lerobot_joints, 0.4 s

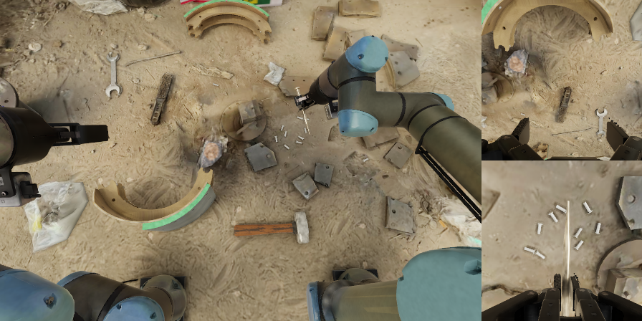R joints 86 -77 108 -134 -81 -17, 592 -164 147, 21 15 -97, -28 96 9, 13. L joints 72 -126 112 -103 -83 -16, 376 356 421, 46 -1 -89, 0 100 -1, 88. Camera 182 69 817, 31 -2 -95, -3 -100 1
{"right_j1.pos": 86.4, "right_j2.pos": -76.5, "right_j3.pos": 108.4, "right_j4.pos": -134.2, "right_j5.pos": -81.0, "right_j6.pos": -17.2, "right_grip.pos": 15, "left_j1.pos": 71.5, "left_j2.pos": -125.9, "left_j3.pos": 112.1, "left_j4.pos": -103.1, "left_j5.pos": -82.9, "left_j6.pos": -15.7, "left_grip.pos": 100}

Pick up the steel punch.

{"right_j1.pos": 94.9, "right_j2.pos": -101.4, "right_j3.pos": 124.5, "right_j4.pos": -147.7, "right_j5.pos": -62.9, "right_j6.pos": -28.3, "right_grip.pos": 0, "left_j1.pos": 71.5, "left_j2.pos": -125.9, "left_j3.pos": 112.1, "left_j4.pos": -103.1, "left_j5.pos": -82.9, "left_j6.pos": -15.7, "left_grip.pos": 100}
